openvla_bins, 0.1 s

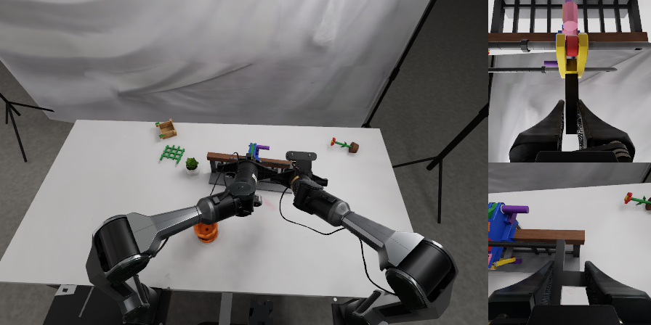R 160 35 851, 4 -20 98, 100 10 -3, 33. L 14 -5 807, 10 -41 91, -99 -10 6, 14. Camera 910, 0 -57 -82

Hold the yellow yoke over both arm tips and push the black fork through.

126 128 128 128 129 128 49 128 128 128 128 128 128 0
